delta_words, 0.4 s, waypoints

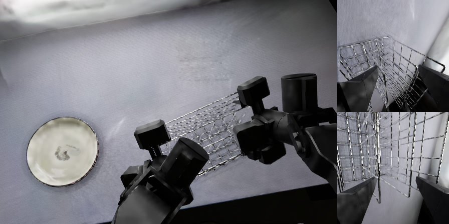R 173 646 235, -38 80 47, -35 -59 73, 71. L -4 647 152, 4 78 62, -35 -57 74, 72. Camera 757, 0 94 35, 100 0 0

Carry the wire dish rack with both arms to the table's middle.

R down 1 tipaway 0 close 58 L right 1 down 2 away 1 tipaway 0 close 1
